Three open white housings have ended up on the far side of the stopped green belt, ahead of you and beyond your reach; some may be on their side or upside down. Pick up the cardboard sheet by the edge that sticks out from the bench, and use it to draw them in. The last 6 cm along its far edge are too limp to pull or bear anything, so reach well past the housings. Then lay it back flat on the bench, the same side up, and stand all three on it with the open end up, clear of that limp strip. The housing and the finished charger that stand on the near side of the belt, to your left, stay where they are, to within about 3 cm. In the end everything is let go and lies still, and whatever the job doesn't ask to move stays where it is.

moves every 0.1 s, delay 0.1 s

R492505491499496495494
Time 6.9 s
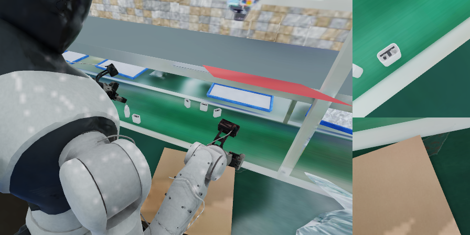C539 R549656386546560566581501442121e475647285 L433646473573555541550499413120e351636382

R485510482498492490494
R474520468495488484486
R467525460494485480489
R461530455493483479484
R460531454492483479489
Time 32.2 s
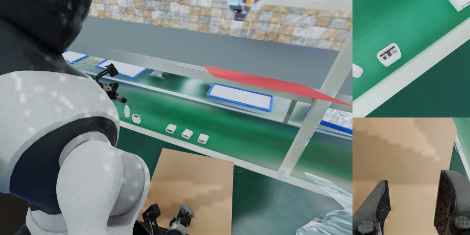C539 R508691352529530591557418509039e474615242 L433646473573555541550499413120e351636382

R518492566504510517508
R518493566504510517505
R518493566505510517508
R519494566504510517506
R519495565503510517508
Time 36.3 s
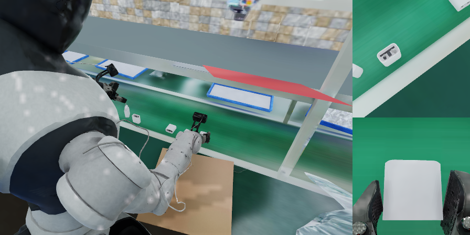C539 R535696453537553576591496458050e481642335 L433646473573555541550499413120e351636382

R500491499
R501497499
hold
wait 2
R497501487495499502490
R493501475489498504490
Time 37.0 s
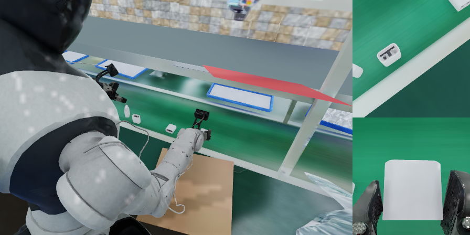C539 R535692452535554576591500459050e481643334 L433646473573555541550499413120e351636382

R488500460483497507490
R484499450478496509490
R484498445476496510490
R485497444476496510490
R486497444476496509490
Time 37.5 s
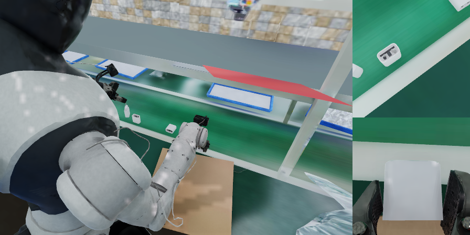C539 R528694428520584551593500465050e482645326 L433646473573555541550499413120e351636382

R486498444475496508490
R485498444475495508490
R485497445475495508490
R491506418465494506490e650406471
R495516392456496506490e617397488
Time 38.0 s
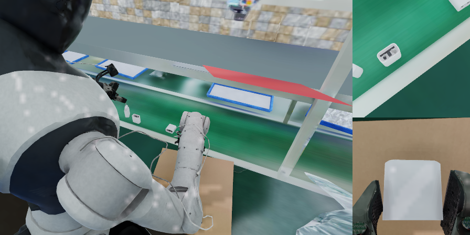C539 R516690412502597525597505474050e504637321 L433646473573555541550499413120e351636382

R500514383453498506490e584399503
R504508386453499504490e557409515
R507504402459499502490e533427523
R506501422466498501490e515447527
R508509462479497499490
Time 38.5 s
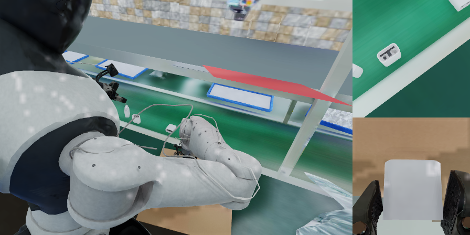C539 R509694370489592463598503480050e533605325 L433646473573555541550499413120e351636382

R504518487488497500490
R501518495494499501490
R500514497497499500490e494498515
R500507500499500500516e497494511
R504501501499499499516
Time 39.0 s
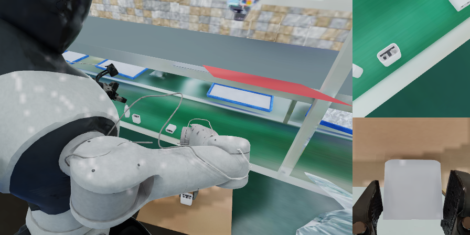C539 R510700363490585448598501482051e531602334 L433646473573555541550499413120e351636382

R503500501500500499512
hold
hold
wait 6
R500488500500500500505
R500476500500500500505
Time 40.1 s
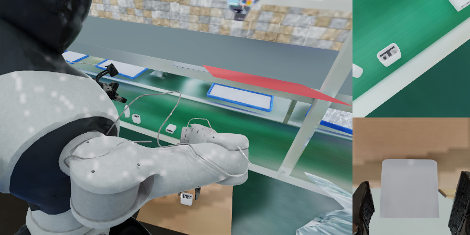C539 R510700363491585448598500483065e531600335 L433646473573555541550499413120e351636382

R500465504502500500511
R500459509504501499508e510464498
R501473529513503495505e506468501
R505490547520504490500
R501498553523504491500
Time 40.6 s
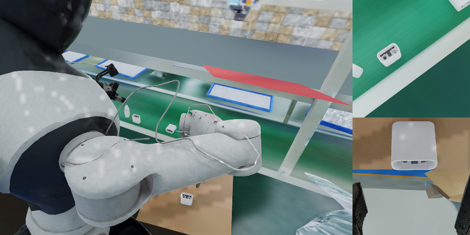C539 R511687371494591459598497479076e534589333 L433646473573555541550499413120e351636382

R499500557525504491500
R498501557525505491500
R497502556525505491500
R497502556525505491500
R496502555524505491500
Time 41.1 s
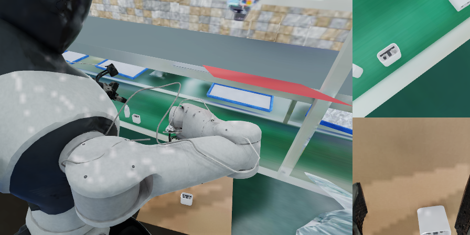C539 R512687401511599504594491467076e534592334 L433646473573555541550499413120e351636382

R495503555524505491500
R495504556525504492500
R496504555524505492500
R497505554524506491500
R495505554524505492500
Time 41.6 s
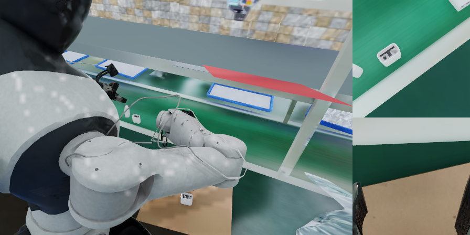C539 R512686432530583546589493455076e526607337 L433646473573555541550499413120e351636382

R495507551523506492500
R497507543519505494500e460541508
R496508535515504495500e460534508
R499507523510504497500
R497506514507502499500
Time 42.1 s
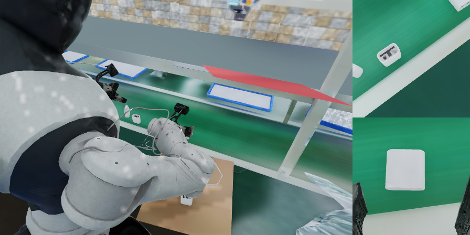C539 R511687455545556570585498447076e510624341 L433646473573555541550499413120e351636382

R500503507503501500500
R500503501
hold
hold
hold
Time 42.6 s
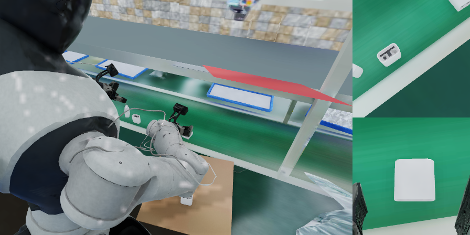C539 R511688458546553571584500446076e505627343 L433646473573555541550499413120e351636382

R504513504498500496500
R508526508495500492500
R508530509496500494500
R508526510
R506520505
R503514500
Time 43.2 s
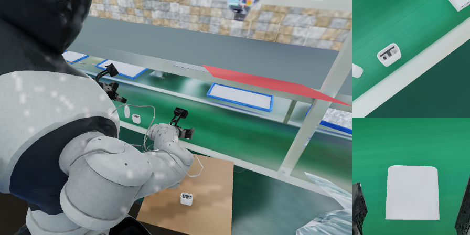C539 R514697462549552570584492447076e496627350 L433646473573555541550499413120e351636382

R500508499499500500460
R499504499499500500460
R499501500500500501472
R499501500500500501487
R499501500500500500488
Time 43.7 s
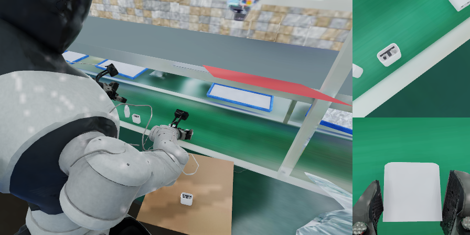C539 R515701462550552569584491446049e493627351 L433646473573555541550499413120e351636382

R499501500500500500488
R500490500502500503490
R499479500503500505490
R502475500504500505490
R501478502504500504490e515502487
R502488500e506503492
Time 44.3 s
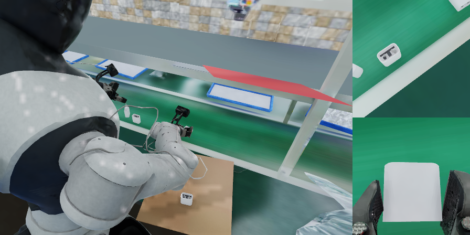C539 R514694462546553571584498446049e499627348 L433646473573555541550499413120e351636382

R500496499
hold
hold
hold
R503501489496498502490
R505501478491497505490
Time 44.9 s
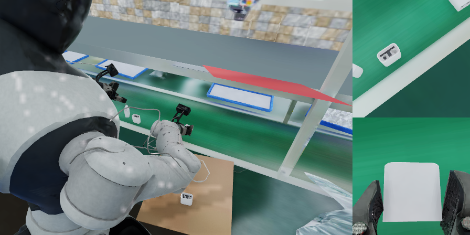C539 R514692461545554571584500446049e503627345 L433646473573555541550499413120e351636382

R512499461486495507490
R513497450483493509490
R517497442480492510490
R516497441479491511490
R517496440479491509490e531476470
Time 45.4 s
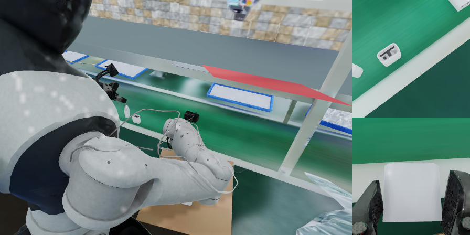C539 R519694437526580554590500456049e522618332 L433646473573555541550499413120e351636382

R518496439478492508490e524479473
R517497439477493509490
R518497441478492508490
R518498439477492507490
R518499439477492506490
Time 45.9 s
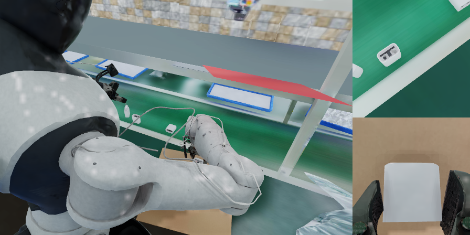C539 R526694405505598518596500471049e534607321 L433646473573555541550499413120e351636382

R519499439476492505490
R519499438475493504490
R518499439476493503490
R517500439476493503490
R515502446478494503490
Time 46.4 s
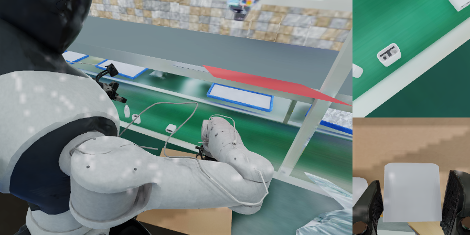C539 R534694373497596474599499486049e536600319 L433646473573555541550499413120e351636382

R513503454481494503490e501487513
R508511473485495502490e497492522
R509518487489496499490
R503517496494498499490
R500513497
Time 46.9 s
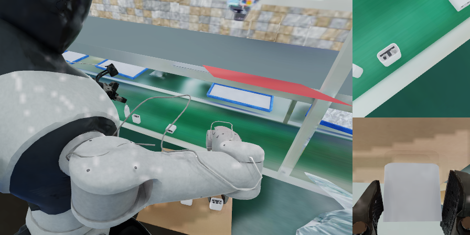C539 R538699357497586449600500495049e535599326 L433646473573555541550499413120e351636382

R500506499499500500517e498496510
R500503500500500500517e499493508
R504499501500499499512
R502500501
hold
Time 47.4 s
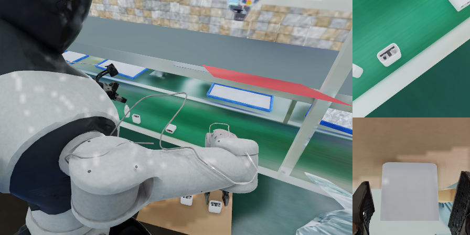C539 R538701356497585447600500495064e534599329 L433646473573555541550499413120e351636382

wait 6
R500487500500500500505
R500474500500500500505
R499462504502501500511
R497457509503501499509e509464494
R488472530512502496505e505469500
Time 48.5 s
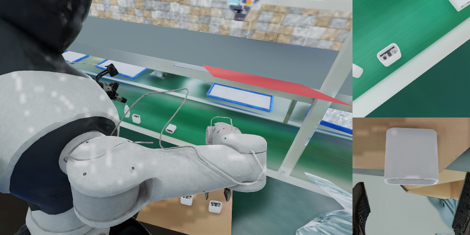C539 R537691357496586448600500494074e536593327 L433646473573555541550499413120e351636382

R481491548519503494500
R472499556522504494500
R470500560524504494500
R468500561524504494500
R468502560523504494500
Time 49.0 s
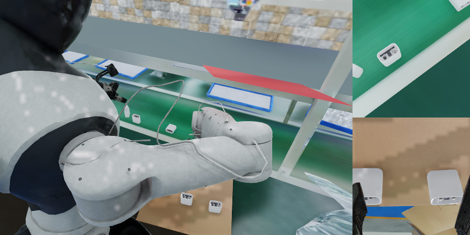C539 R527686383504598482599493484076e537586328 L433646473573555541550499413120e351636382

R467502560523504495500
R467502559523504495500
R466502559523504494500
R465503559523504494500
R465503559523504495500e478541515
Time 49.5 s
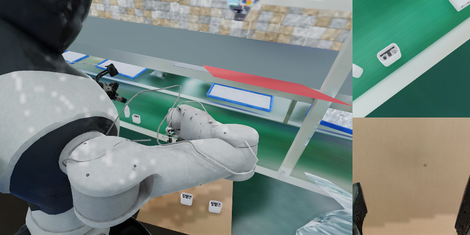C539 R513687415517595525595490472076e532596335 L433646473573555541550499413120e351636382

R466504558523504495500e473545515
R466505557523505496500
R466505557523505495500
R469505555522506495500
R469506552520505496500
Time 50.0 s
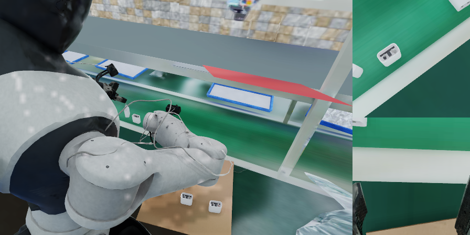C539 R498686447531573561592494461076e516615344 L433646473573555541550499413120e351636382

R475506541516505497500
R480505532513504498500e451526509
R487505521508503499500e464518504
R491507511504503500500
R497503505
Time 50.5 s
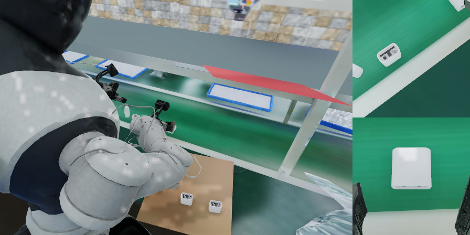C539 R487687465538554575589500455076e495628350 L433646473573555541550499413120e351636382

R499502501
hold
hold
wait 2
R504512503498499496500
R507525507496499492500
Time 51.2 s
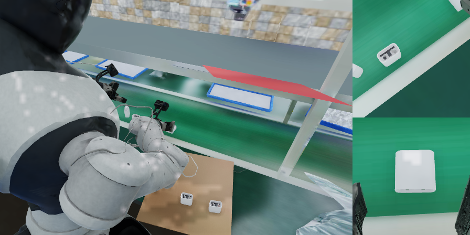C539 R487689466539553575589499455076e491628351 L433646473573555541550499413120e351636382

R509529508496500494500
R507526510498500498500
R506519505
R504514499
R502508499500501500460
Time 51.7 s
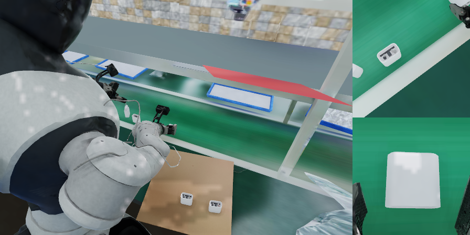C539 R490700471541553574589492456076e477625357 L433646473573555541550499413120e351636382

R500503499500501500460
R500501499500500500472
R500501499499500500489
R501501499499500500489
R501501499500500500489
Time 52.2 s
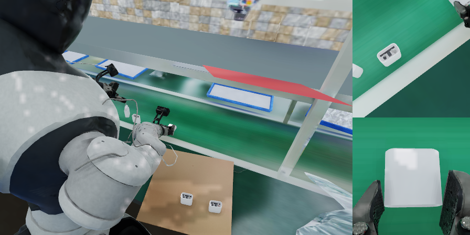C539 R490701471542552574589492456048e476625358 L433646473573555541550499413120e351636382

R500490499501500502490
R500479500502500505490
R500474503504499506490
R500477503504500505490
R500488501502500503490
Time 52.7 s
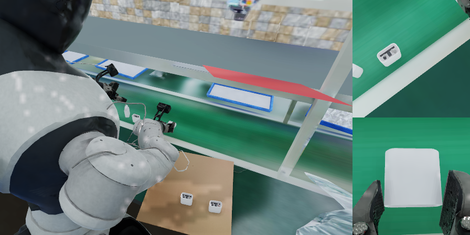C539 R490694470539553576589498455048e485627354 L433646473573555541550499413120e351636382

R500495501
Re498503497
Re498503498
hold
hold
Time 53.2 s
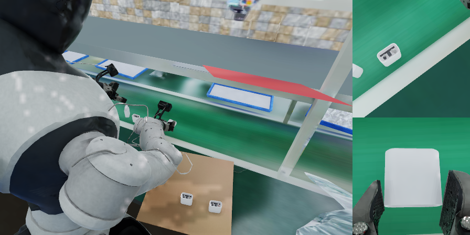C539 R490692470538553576589501455048e487628353 L433646473573555541550499413120e351636382

R501498501
hold
hold
hold
hold
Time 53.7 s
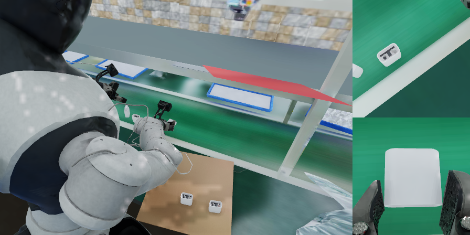C539 R490692471538553576589501455048e488628352 L433646473573555541550499413120e351636382

R499500487494499502490
R498500475489498505490
R498497460483497507490
R497496449479496509490
R497494445477494510490
